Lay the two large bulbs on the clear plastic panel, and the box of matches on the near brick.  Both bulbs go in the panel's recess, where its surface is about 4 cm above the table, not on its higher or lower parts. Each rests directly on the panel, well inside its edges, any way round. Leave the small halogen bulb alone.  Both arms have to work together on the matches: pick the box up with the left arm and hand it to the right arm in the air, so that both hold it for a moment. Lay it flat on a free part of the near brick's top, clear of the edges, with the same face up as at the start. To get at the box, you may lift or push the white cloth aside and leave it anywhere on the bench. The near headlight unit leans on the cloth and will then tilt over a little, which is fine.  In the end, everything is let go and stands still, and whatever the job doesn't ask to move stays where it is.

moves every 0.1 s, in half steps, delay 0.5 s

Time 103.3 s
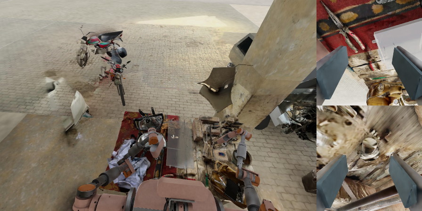C546 R649803417475595520418490444048e644740323 L511761362525596488543501590050e442745341

hold
R500500500500500500495
R500500500500500500495
R500502500500500500494
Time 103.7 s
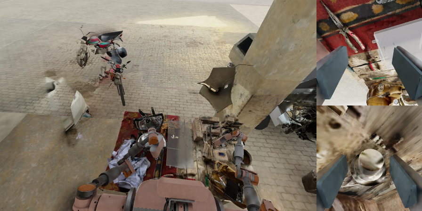C546 R647810416475595518418489443048e643740324 L511761362525596488543501590050e442745341

R501500502500500500494
R500500500500500500494
R500500500500500500494
R500500500500500500494
R500500500500500500495
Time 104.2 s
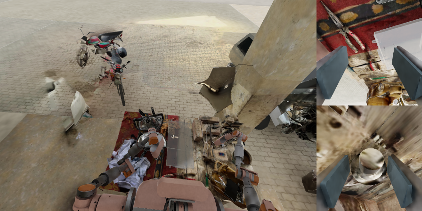C546 R647810417475595518418489443042e643740324 L511761362525596488543501590050e442745341

R500500500500500500495
R500500500500500500507
hold
hold
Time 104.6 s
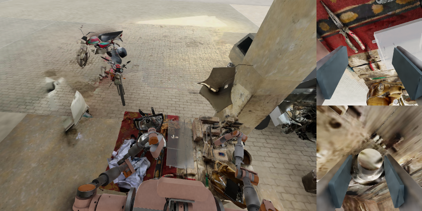C546 R647810416475595518418489444035e643740324 L511761362525596488543501590050e442745341

hold
R502490499e502500499
R503462493502500503500e508502495
R505428485503498505500e516506488
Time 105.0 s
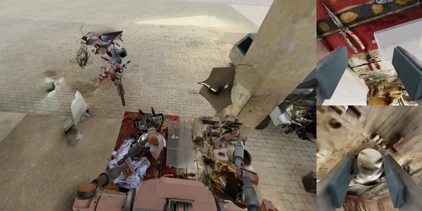C546 R647810416475595518418489444034e643740324 L511761362525596488543501590050e442745341

R505402471503496505500e520508483
R503388456502492503500e524510478
R498386440503490501500e526510477
R496394429502490496500e525512475
R493412429500488496500e521510477
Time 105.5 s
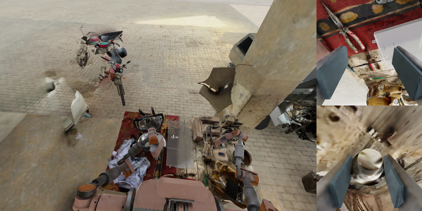C546 R646804416473595519419489443034e643741323 L511761362525596488543501590050e442745341

R494436438500490496500e518506484
R496462460501494497500e511506488
R499486484e504502495
hold
